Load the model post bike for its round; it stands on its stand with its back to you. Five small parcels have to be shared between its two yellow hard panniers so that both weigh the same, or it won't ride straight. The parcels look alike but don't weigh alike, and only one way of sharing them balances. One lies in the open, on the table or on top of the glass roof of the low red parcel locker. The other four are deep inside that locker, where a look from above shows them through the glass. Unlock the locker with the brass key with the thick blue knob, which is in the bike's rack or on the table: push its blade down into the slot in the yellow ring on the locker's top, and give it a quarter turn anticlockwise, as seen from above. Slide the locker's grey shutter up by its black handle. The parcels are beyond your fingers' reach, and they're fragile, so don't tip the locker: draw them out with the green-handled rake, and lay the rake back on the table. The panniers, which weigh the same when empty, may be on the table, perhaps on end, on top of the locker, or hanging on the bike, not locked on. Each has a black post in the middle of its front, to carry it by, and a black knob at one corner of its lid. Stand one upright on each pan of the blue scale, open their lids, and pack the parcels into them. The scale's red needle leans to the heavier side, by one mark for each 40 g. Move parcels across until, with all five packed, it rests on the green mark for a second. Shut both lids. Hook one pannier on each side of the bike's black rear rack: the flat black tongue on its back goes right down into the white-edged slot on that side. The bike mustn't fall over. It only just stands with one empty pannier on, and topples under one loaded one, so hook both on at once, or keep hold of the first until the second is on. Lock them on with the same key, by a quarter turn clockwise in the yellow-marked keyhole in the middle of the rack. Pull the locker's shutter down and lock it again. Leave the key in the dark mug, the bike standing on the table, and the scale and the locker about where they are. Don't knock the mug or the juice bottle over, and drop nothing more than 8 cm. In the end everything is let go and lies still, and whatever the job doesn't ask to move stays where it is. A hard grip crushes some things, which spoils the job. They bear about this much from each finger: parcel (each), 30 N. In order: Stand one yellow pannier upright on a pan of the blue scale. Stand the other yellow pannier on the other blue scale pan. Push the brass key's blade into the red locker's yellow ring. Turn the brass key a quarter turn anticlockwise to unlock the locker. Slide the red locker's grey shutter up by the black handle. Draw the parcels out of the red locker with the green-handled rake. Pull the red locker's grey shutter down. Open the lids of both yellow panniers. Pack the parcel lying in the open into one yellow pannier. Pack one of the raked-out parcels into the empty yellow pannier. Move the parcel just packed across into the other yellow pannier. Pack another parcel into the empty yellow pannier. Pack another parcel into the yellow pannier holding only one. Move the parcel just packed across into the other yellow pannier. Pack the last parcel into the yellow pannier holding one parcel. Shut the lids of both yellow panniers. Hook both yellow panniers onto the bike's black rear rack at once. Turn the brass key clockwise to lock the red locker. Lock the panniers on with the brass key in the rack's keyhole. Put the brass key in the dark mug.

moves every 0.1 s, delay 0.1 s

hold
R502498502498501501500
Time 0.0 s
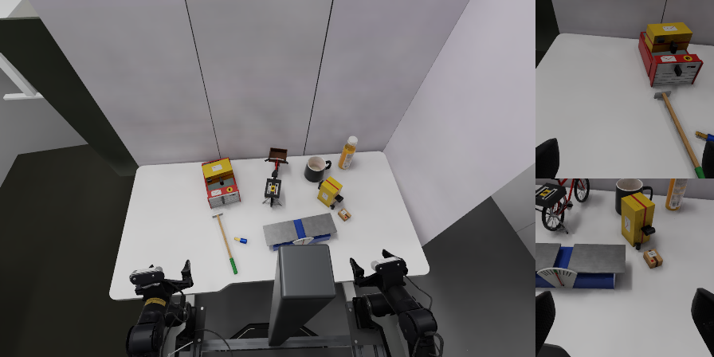C557 R574710316480549585597500523099 L426708311493551586599494511100

R504497504496503502500
R506494507493505504500
R509492510491508504500
R511491513489510504500
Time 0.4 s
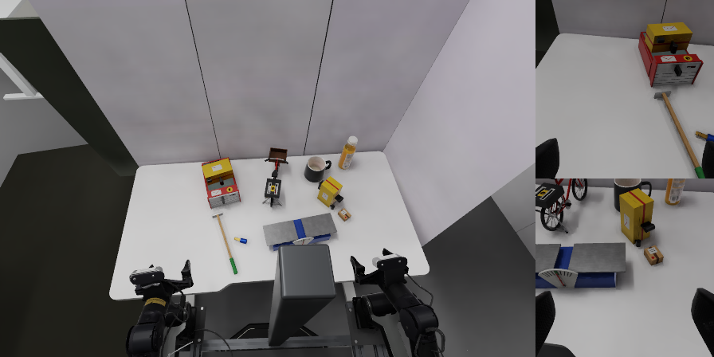C557 R575709317481554582598505519099 L426708311493551586599494511100

R512490517488512505500
R513490522487514505500
R513489527486515505500
R513490532486517504500
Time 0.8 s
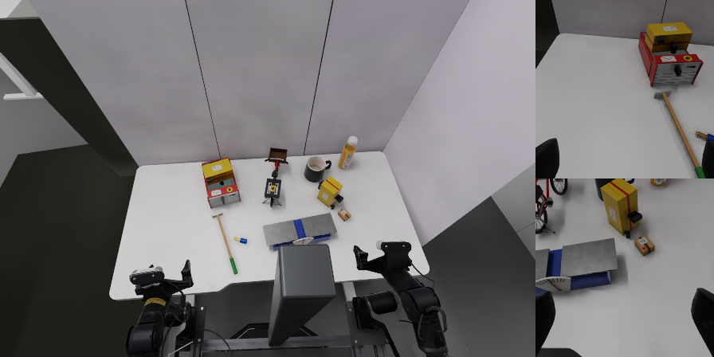C557 R577706324488565576599513504099 L426708311493551586599494511100

R512491537486518503500
R511493542487520502500
R509496547488521501500
R506499551489522499500
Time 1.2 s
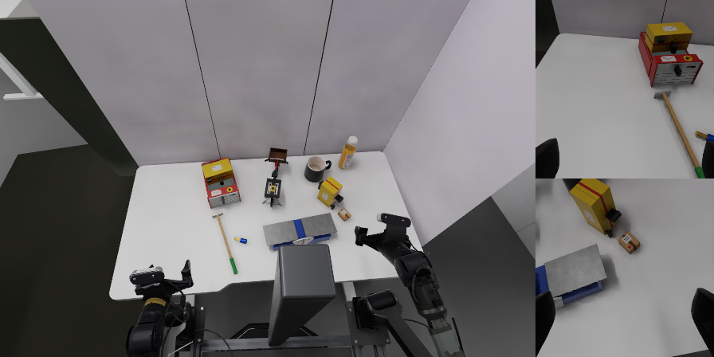C557 R580703337500576565597515482099 L426708311493551586599494511100

R503503554491522498500
R500507557493521497500
R497512559495521496500
R493517559496520495500
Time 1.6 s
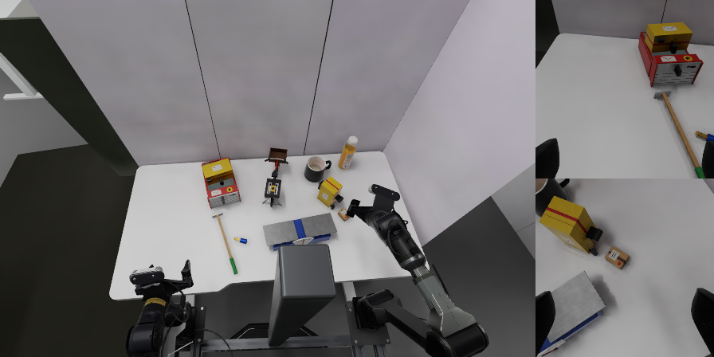C557 R579706355516582555590510458099 L426708311493551586599494511100

R489522558498519494500
R487525556500518493500
R485529554502516492500
R484531550503515492500
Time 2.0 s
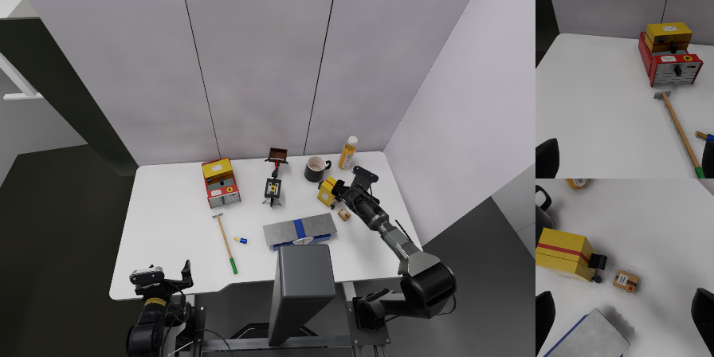C557 R573715374532582548581503442099 L426708311493551586599494511100

R483533546504513493500
R483533541505512493500
R485533535505510493500
R486531530505508494500
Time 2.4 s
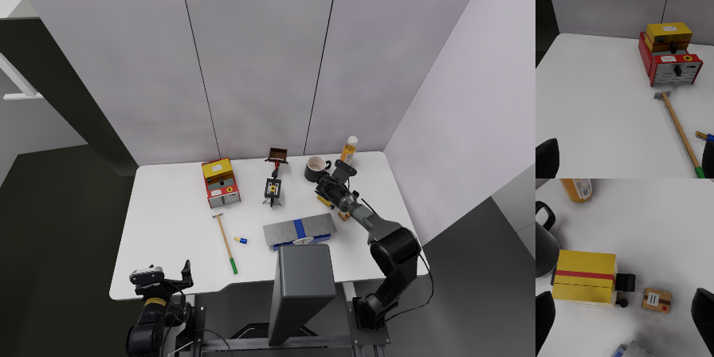C557 R565727387543578546573501432099 L426708311493551586599494511100

R488528524505507494500
R490523519505505495500
R493517514504504496500
R497509510503503497500
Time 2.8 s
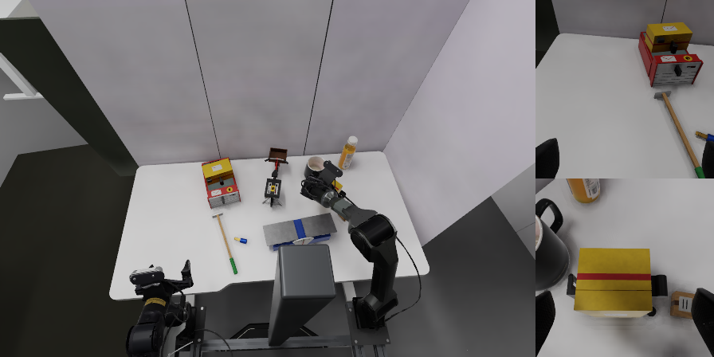C557 R561736393548574547569501428099 L426708311493551586599494511100

R500503506502502497500
R502500503501501497500
R503499501
R503498501
